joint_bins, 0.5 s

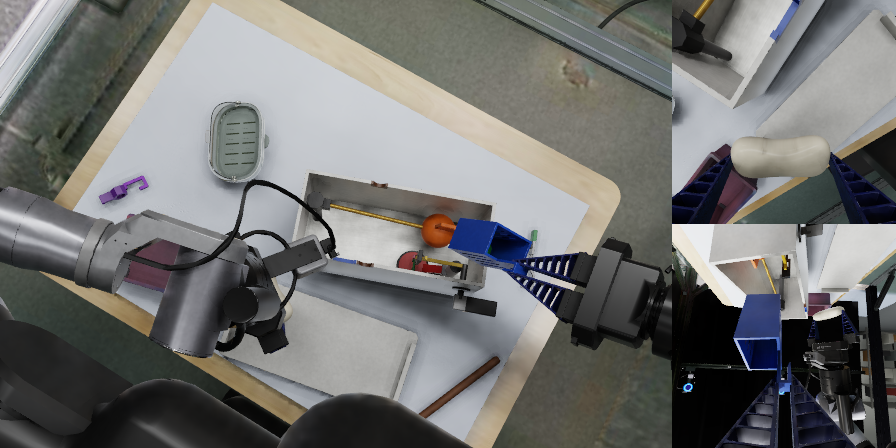R joints -32 -40 14 -81 -103 84 3, 353 -83 297, -8 84 -53, -99 -13 -7, 12. L joints -23 61 -63 -135 27 76 46, 191 178 139, 18 -11 -98, -57 -82 -2, 95. Camera 149 44 1125, 17 10 -98, 50 -86 0

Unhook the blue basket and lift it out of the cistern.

128 130 119 148 121 139 115 0 136 71 125 146 92 164 96 206
